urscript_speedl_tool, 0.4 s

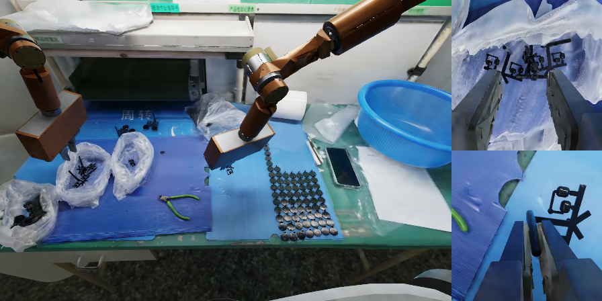R 8 472 373, -28 94 18, 82 14 55, 3. L -421 450 391, -26 97 3, 12 0 99, 22. Base. Head -10 48. Camera 582, 1 74 67, 100 -2 0

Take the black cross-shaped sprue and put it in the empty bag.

speedl(in_tool([0.170, -0.098, -0.028, 0.13, 0.76, -1.77]), a=5) # right
rq_move(255) # right
speedl(in_tool([0.000, 0.000, 0.000, 0.00, 0.00, 0.00]), a=5) # left
rq_move(189) # left
set_base([0.000, 0.000, 0.000])
set_head([0.00, 0.00])
